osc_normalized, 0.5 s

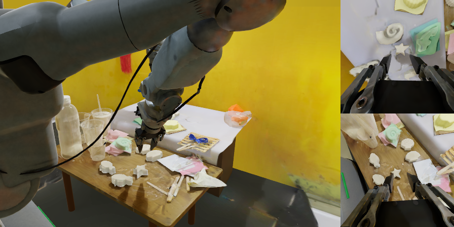R 349 -93 100, 19 46 -87, 93 -37 0, 39. L 680 180 119, -2 -10 -100, -98 20 0, 50. Camera -167 -687 540, 68 63 -37, 68 -73 1

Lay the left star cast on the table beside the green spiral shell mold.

[0.010, -0.008, 0.035, 0.000, 0.000, 0.000, 0.22, 0.000, -0.003, 0.000, -0.003, 0.001, -0.002, 0.00]
